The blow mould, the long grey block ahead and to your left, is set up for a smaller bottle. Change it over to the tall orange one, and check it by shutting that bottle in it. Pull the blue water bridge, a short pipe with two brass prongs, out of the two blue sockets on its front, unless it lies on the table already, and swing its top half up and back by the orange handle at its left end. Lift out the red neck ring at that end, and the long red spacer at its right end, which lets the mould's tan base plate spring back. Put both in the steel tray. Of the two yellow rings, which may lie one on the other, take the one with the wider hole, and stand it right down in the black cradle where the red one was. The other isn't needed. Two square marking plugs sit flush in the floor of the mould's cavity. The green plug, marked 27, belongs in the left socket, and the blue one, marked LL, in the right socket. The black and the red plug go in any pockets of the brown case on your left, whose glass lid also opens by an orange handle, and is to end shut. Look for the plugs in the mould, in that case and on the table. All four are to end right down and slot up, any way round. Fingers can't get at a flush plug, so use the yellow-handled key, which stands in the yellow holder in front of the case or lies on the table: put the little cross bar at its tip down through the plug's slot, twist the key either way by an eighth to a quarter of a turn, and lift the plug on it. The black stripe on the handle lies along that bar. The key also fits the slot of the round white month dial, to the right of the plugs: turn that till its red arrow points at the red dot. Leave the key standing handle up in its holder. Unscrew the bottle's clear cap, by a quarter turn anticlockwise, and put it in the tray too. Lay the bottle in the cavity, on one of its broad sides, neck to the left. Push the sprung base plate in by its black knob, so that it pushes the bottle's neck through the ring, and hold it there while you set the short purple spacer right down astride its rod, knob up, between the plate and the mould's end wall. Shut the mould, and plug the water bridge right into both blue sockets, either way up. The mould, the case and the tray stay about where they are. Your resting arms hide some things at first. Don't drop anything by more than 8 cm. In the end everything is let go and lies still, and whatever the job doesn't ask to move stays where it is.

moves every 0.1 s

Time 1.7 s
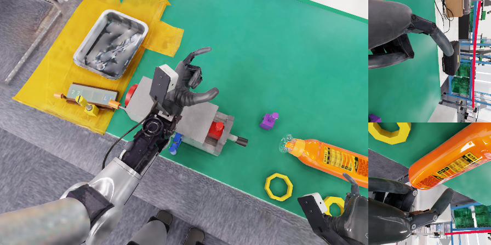C574 R598662252499579562568455558098e563639150 L515626320594468513513495401097e448638239

L490510489501503508490
L480519477501506516490
L468530467501508523481
L464533460502509525485e434505479
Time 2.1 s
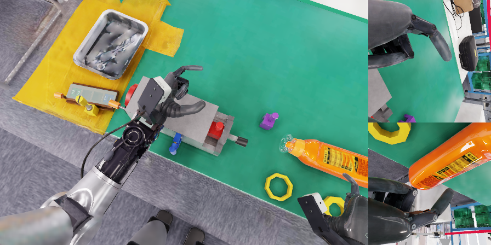C574 R598662252499579562568455558098e563639150 L507633310600491504504499400075e433640232

L460533457502508523482e433499477
L460530455501508521487
L459526454500507517483
L459523453500506515488
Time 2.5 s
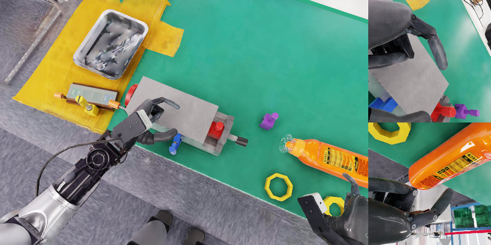C574 R598662252499579562568455558098e563639150 L493643295599516495494501400051e411639223

L460527455500505514486
L462531457500504513491
L476542473500503510500
L490550486500503508500
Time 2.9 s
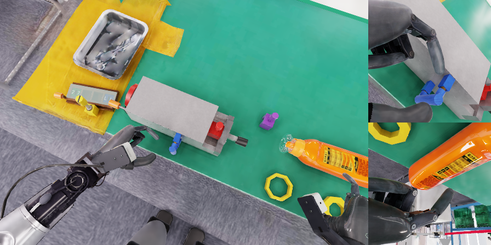C574 R598662252499579562568455558098e563639150 L480656279594533489488501401035e397632213

L506543499500502505500
L517532506
L514514506
L506502503
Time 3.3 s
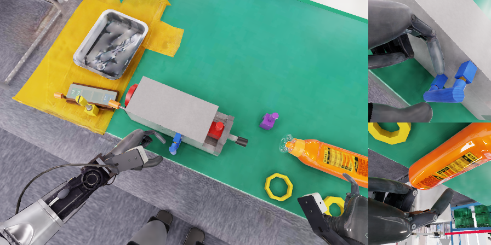C574 R598662252499579562568455558098e563639150 L483669280592537487486500401035e403635217

L501499501
L500500500
hold
L509509500
L518517500
L523514499
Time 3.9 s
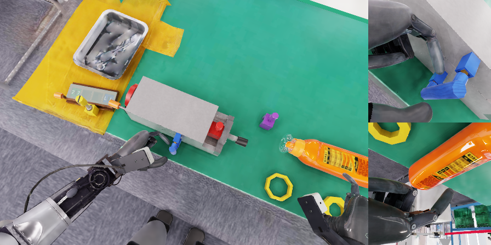C574 R598662252499579562568455558098e563639150 L487674280592537487487500401035e407637219

L522509499
L514504499500499499480
L505501500500499499480
L501500500500500500489
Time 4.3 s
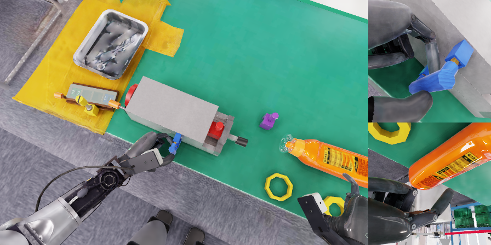C574 R598662252499579562568455558098e563639150 L492675279592536488487500401015e411638219

hold
L501500500
hold
L500501499
L500501497500500500507
L498500494
L497501491
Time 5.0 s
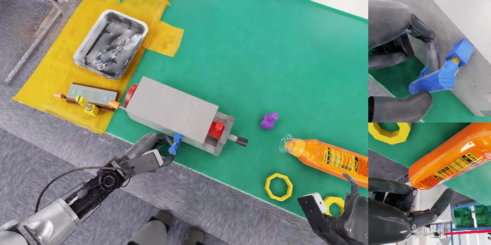C574 R598662252499579562568455558098e563639150 L492675278592537488488500401015e411638218

L496501489
L495500487
L494500486
L494500486
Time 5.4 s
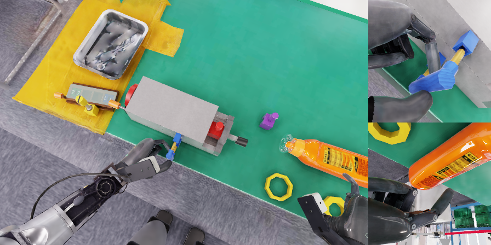C574 R598662252499579562568455558098e563639150 L490675274592537488488500401015e409637215

L497500491
L499500497e495499502
Le496500504
hold
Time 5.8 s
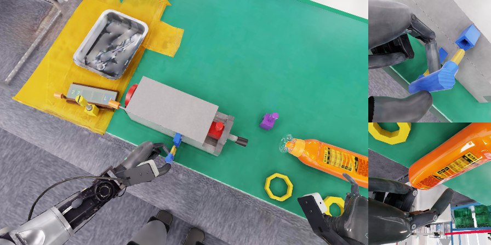C574 R598662252499579562568455558098e563639150 L489676272592537488487500401015e408636215

hold
hold
L489497506505501513500
L479494512511502527500
L473495513513502532500
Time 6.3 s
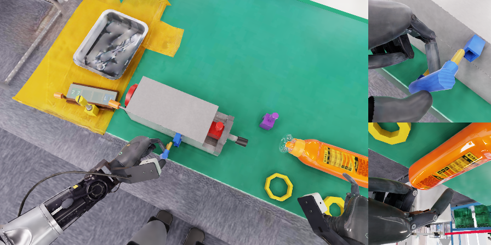C574 R598662252499579562568455558098e563639150 L484674276579560492485506401015e401634217

L475499512513502533500
L477502512513503533500
L478503512513503533500
L479502514514502533500
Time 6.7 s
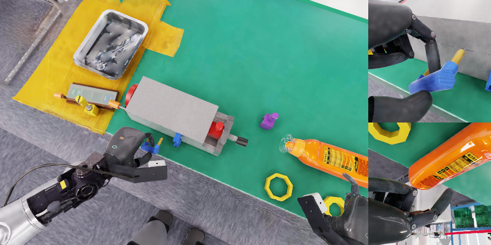C574 R598662252499579562568455558098e563639150 L474676281539592504477514404015e394631221

L480502514514502532500
L481502514513503532500e509505504
L481502514513503532500e515508501
L483505514512501529500
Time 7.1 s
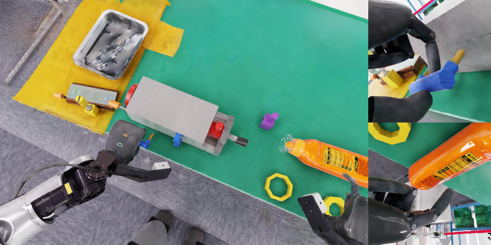C574 R598662252499579562568455558098e563639150 L465678286492597522465518408015e396633224

L484509513512502528500
L490517511507501516500e513506503
L496524509502500505500e511505498
L498522504
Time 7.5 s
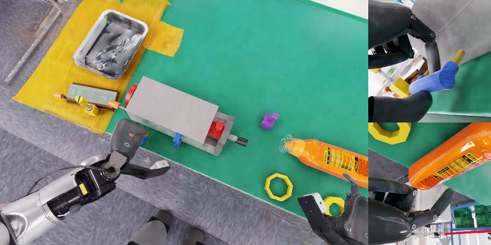C574 R598662252499579562568455558098e563639150 L461685290473591530460518410015e400635226

L500516502
L501508500
L501503499
hold
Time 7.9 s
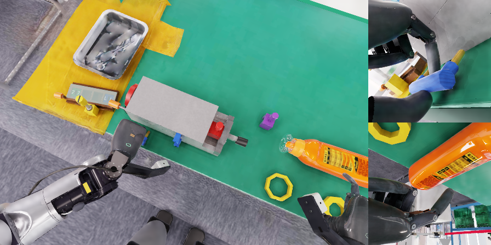C574 R598662252499579562568455558098e563639150 L461688291473591530460518410015e401635227

hold
L500501499500500500520
L500501499500500500520
L500500499499500500509
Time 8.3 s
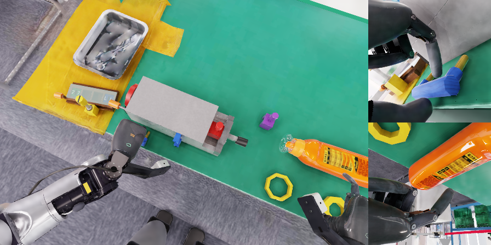C574 R598662252499579562568455558098e563639150 L461688291473591530460518410027e401635227

hold
L499487498
L498473496
L496463497499500498505
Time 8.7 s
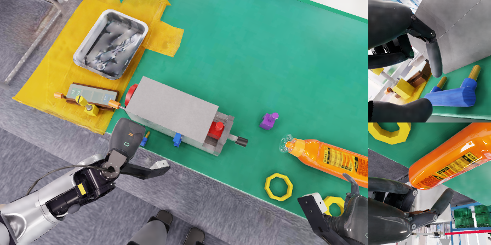C574 R598662252499579562568455558098e563639150 L461680290473592529460517410028e399635226

L496460498498500497505
L492457507495501493512e494497498
L489455515492502490511e496498502
L479465530492500489512
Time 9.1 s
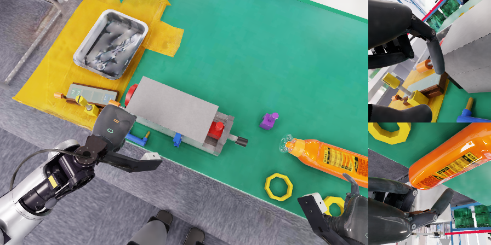C574 R598662252499579562568455558098e563639150 L458665292482596522460513409038e397633226

L474476541492500489508
L471475544492500491506
L473469541493500491500
L482488531496500493500
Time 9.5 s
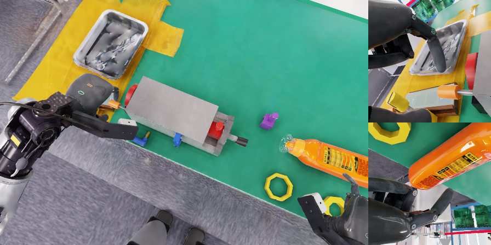C574 R598662252499579562568455558098e563639150 L448654309500600508460508409045e393631238

L489510521498500496500
L495513508
L497504502
hold
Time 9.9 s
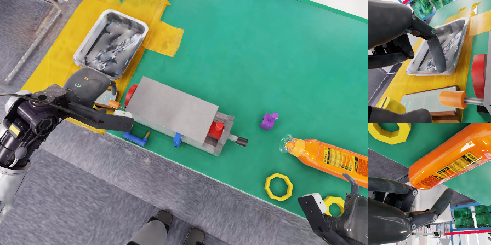C574 R598662252499579562568455558098e563639150 L446657312503600507460507408045e391630240

hold
L500512501
L500523502
L500529499498500501496
L500528499
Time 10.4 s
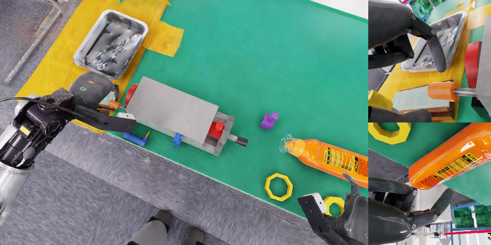C574 R598662252499579562568455558098e563639150 L446665313502600507460507409045e392630239

L501517499499500500474
L500506499500500500475
L500502499500500500486
L499503498499500500494
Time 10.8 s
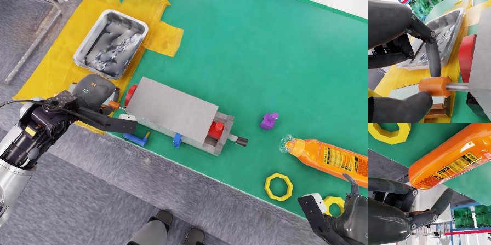C574 R598662252499579562568455558098e563639150 L446667313502600507460508409017e392630239

L499503498
L500503498
L500500499
L500497500
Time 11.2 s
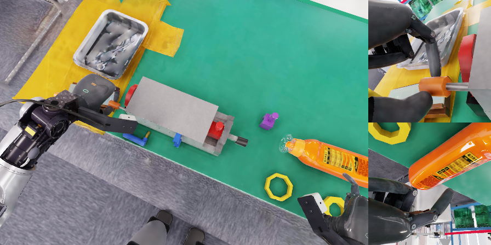C574 R598662252499579562568455558098e563639150 L446667313502600507460507409017e392630239

L502489503
L503481506
L506472513502500499500
L508468517503501499500
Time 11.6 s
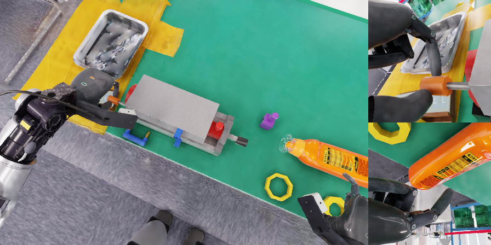C574 R598662252499579562568455558098e563639150 L447661316501600505460505408015e394630244

L512466525504501498500
L514465531503500498500
L517470536504500498500
L518475538505500497500
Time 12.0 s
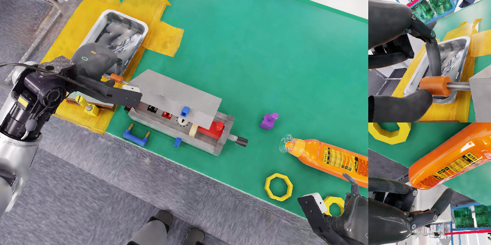C574 R598662252499579562568455558098e563639150 L452648328504599510460511409015e399629256

L518484539506500497500
L519490539507500497500
L518498538507500497500
L517503537507500497500
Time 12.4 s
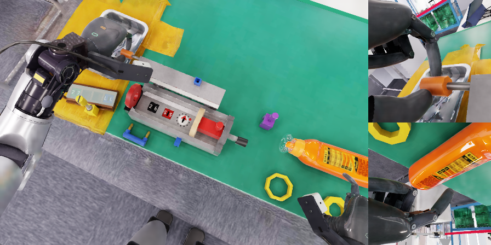C574 R598662252499579562568455558098e563639150 L458644343508598520461522411015e404626265

L515508532506500497500
L514511529505500498500
L511512522503500498500
L508511517502500499500
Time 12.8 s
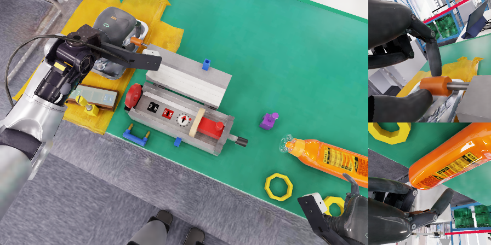C574 R598662252499579562568455558098e563639150 L464648356512595529462531413015e411625271

L506509511502500499500
L504507507
L502504503
L501502500
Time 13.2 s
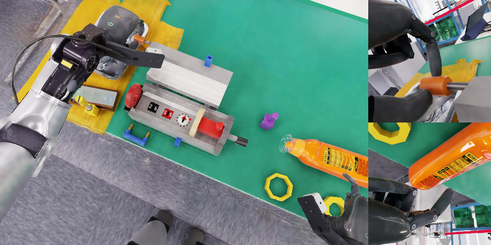C574 R598662252499579562568455558098e563639150 L465650358513594530462533414015e413624273

hold
hold
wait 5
L500501499500500500537
L500501499500500500537
